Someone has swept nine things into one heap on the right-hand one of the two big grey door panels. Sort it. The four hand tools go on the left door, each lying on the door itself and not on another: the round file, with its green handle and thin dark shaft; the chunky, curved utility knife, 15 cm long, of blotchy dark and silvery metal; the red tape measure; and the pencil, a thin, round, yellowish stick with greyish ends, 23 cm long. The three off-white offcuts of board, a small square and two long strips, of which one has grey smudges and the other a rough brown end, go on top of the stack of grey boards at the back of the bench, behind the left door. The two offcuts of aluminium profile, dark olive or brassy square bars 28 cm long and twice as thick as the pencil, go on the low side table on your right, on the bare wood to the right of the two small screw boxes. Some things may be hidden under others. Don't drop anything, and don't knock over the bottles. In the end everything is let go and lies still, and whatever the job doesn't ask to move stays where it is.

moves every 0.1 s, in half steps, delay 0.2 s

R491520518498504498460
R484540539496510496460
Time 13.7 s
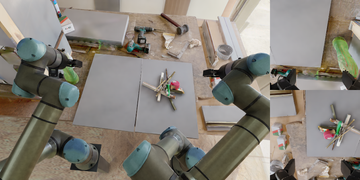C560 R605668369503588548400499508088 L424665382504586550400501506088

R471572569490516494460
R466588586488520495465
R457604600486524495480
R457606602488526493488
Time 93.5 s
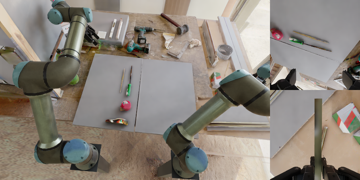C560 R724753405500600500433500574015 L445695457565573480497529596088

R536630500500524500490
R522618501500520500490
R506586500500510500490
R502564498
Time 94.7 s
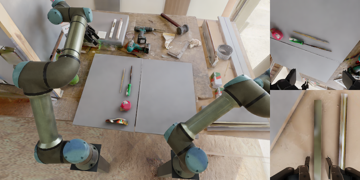C560 R736787406500600500449500586033 L445695457565573480497529596088

hold
hold
R500478500
R500456500
R502420500500500500540
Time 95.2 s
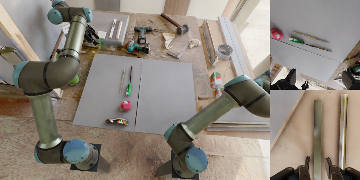C560 R736787406500600500449500586033 L445695457565573480497529596088

R502402500500500500540
R502394500500500500540
R502400500500500500540
R502422500502500498527
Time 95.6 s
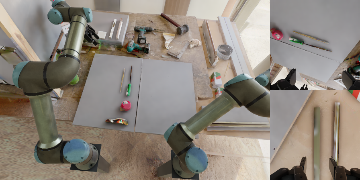C560 R736774406499600499449500586054 L445695457565573480497529596088

R502440500502500498515
R500470500
R502486500
R502496500
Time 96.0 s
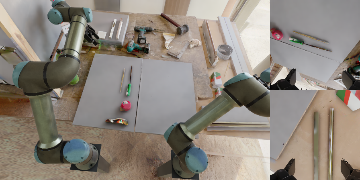C560 R736761406500600500449500586087 L445695457565573480497529596088

R502496500
hold
hold
hold
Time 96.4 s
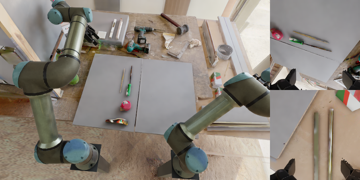C560 R736760406500600500449500586087 L445695457565573480497529596088

hold
hold
hold
hold
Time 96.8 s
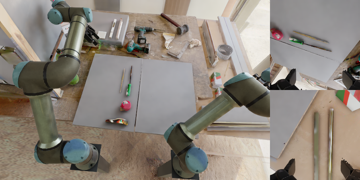C560 R736760406500600500449500586087 L445695457565573480497529596088

hold
hold
hold
hold
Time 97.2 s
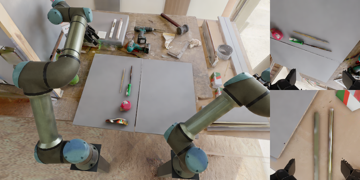C560 R736760406500600500449500586087 L445695457565573480497529596088

done
